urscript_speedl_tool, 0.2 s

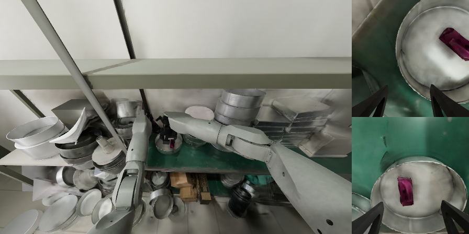R -60 589 500, 0 100 0, -100 0 9, 78. L -172 598 610, 24 94 22, 61 3 -79, 59. Base. Camera 730, -1 60 80, 100 1 0

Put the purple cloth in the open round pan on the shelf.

halt
